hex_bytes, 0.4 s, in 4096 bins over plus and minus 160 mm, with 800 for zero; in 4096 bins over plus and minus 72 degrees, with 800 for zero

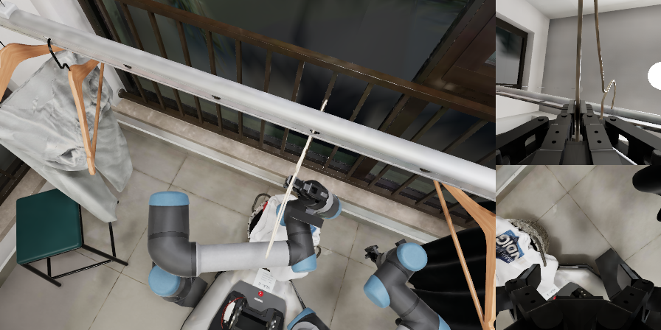R 458 1184 145, 1 100 0, 45 0 -90, 85. L 114 713 289, -51 -86 -5, 77 -43 -46, 5. Camera 1942, 0 91 42, 100 0 0

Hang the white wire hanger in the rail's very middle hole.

8008008008008008000047F67FB800800800800FFC
